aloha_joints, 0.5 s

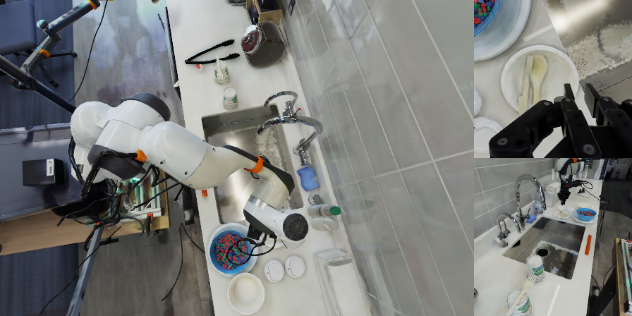R joints -14 32 -20 -97 15 126 -18, 574 -339 319, -1 4 -100, 40 92 3, 20. Camera 433 -297 1244, 4 24 -97, 99 -16 0
[-0.241, 0.551, -0.351, -1.701, 0.269, 2.200, -0.307, 0.23]

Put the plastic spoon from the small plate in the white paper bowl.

[-0.298, 0.725, -0.349, -1.486, 0.297, 2.173, -0.266, 0.23]
